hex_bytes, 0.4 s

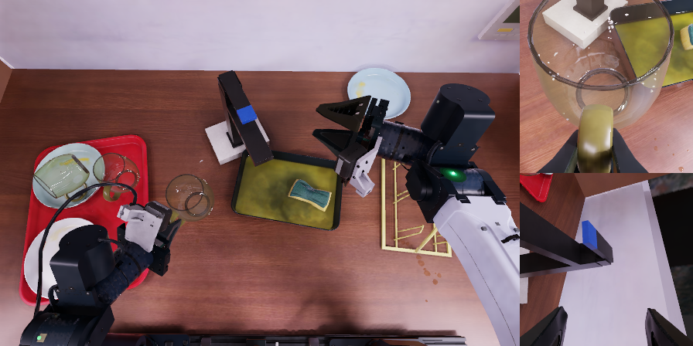R 105 405 248, -89 16 42, -4 -96 29, 47. L -176 552 106, 38 61 69, 89 -4 -46, 17. Camera 707, 0 93 36, 100 0 0

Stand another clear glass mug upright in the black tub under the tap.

80C78C99880892D60F8518B1A329CB6447F1966FFF
